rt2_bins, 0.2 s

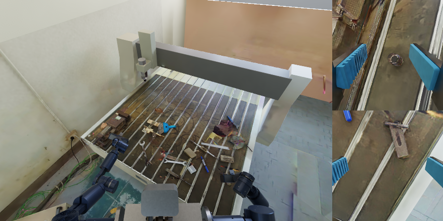R 310 -436 144, 29 -1 -96, -3 -100 0, 92. L 741 416 65, 66 16 -74, -22 -89 -39, 49. Camera -72 -34 1257, 69 1 -72, -1 -100 -3

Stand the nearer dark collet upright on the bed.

0 128 128 128 128 128 128 1 128 128 129 128 128 128 122
